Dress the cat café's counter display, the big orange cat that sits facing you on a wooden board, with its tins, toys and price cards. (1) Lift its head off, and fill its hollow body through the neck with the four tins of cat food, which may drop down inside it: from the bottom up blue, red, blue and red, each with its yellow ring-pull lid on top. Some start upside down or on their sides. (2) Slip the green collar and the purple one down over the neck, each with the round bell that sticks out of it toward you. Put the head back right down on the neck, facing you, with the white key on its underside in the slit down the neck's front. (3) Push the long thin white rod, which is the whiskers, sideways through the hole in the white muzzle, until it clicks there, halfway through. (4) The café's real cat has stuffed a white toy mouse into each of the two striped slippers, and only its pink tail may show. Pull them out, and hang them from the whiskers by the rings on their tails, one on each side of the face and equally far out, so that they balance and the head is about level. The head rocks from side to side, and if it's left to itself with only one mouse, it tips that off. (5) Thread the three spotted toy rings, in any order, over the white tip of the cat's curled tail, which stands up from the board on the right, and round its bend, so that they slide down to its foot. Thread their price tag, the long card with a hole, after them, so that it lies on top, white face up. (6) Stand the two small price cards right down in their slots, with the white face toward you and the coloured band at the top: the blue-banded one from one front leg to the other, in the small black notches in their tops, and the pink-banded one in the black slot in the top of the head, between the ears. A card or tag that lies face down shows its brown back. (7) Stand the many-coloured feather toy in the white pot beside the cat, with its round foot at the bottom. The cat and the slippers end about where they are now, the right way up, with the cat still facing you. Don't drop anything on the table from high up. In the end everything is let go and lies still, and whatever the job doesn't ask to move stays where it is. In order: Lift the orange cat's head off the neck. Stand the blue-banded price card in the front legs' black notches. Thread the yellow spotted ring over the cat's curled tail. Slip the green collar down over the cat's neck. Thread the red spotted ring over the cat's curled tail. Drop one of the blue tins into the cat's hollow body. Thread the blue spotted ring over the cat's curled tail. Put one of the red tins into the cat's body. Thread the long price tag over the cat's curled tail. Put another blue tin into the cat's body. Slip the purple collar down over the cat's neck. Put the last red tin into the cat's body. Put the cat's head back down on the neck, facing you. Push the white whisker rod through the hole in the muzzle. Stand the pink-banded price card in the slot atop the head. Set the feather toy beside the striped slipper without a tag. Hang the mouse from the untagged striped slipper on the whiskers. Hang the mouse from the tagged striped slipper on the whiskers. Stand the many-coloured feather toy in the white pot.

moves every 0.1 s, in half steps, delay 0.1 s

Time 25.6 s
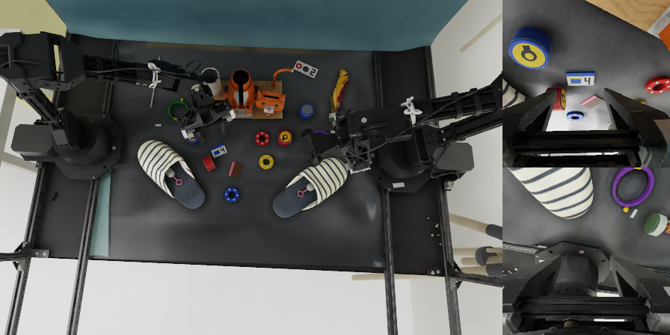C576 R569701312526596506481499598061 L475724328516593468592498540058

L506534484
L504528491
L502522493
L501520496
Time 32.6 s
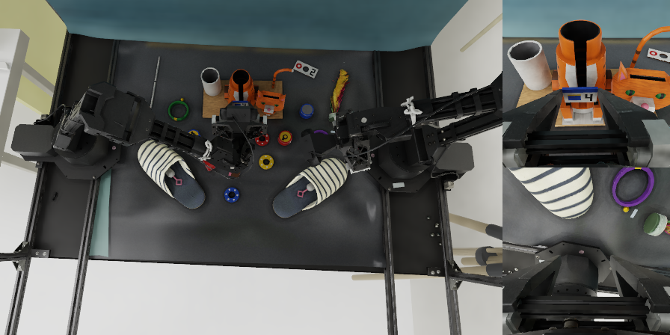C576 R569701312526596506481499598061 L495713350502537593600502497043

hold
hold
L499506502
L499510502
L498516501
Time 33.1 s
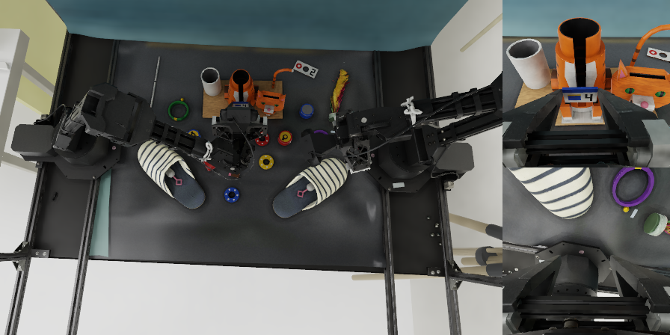C576 R569701312526596506481499598061 L495714350502537593600501497043

L500518500
L498520499
L498520499
L498512501
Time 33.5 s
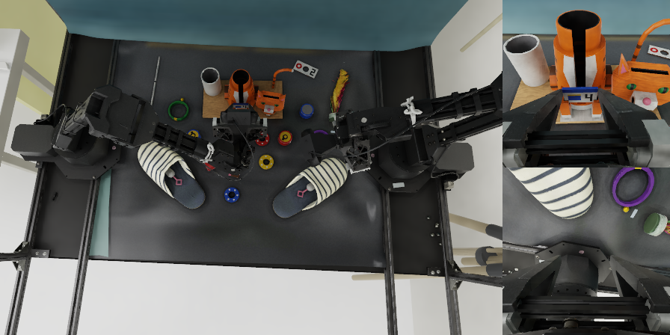C576 R569701312526596506481499598061 L495717350502536593600501497043

L498508501
L498504501
hold
L498504501
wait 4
L498502501500500500514
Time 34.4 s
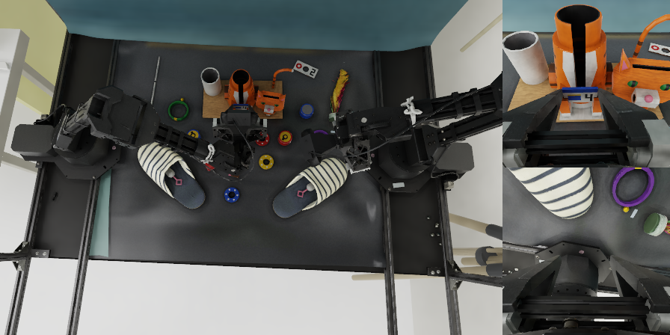C576 R569701312526596506481499598061 L495717350502537593600502497044

L500502500500500500511
L498500501500500500507
hold
hold
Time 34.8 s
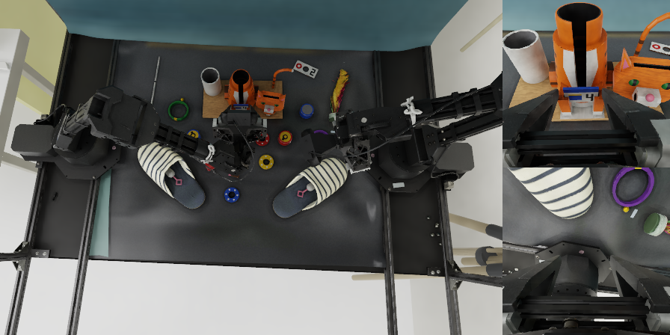C576 R569701312526596506481499598061 L495718350502537593600502497053

hold
L498484476499500498500
L497468451498498494500
L483464444491486488500
L473464453483476482500
L461474477478466481500
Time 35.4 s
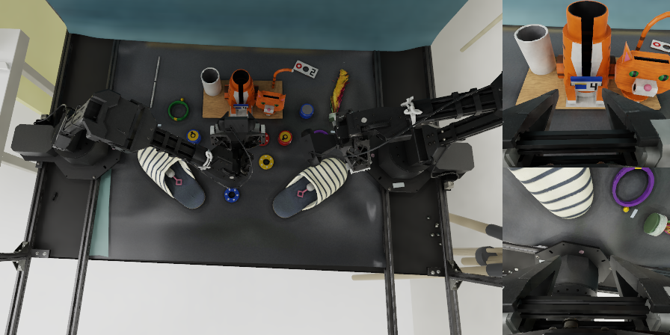C576 R569701312526596506481499598061 L490715342495542590600497507053

L451482494476462481500
L450488499475462482500
L451488503474462480500
L448490506476462481493
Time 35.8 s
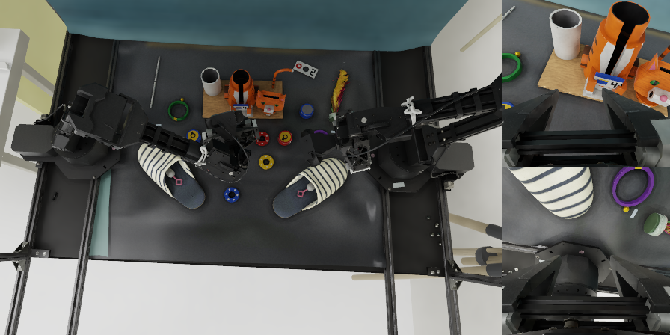C576 R569701312526596506481499598061 L484713340484555582596489526053

L446490508476462481493
R471494493 L444490509475462482491
R443490488 L444490509475462482494
R422494486 L451492509477466483491
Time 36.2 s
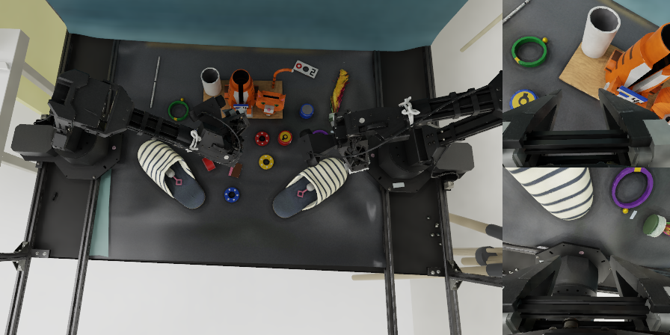C576 R563701311526596506481499598061 L474711341473569567584484551040

R415498485 L457496509480472487494
R413504486 L461498508482474486500
R441500489 L475498507489482490500
R440504491 L475498507490484492494
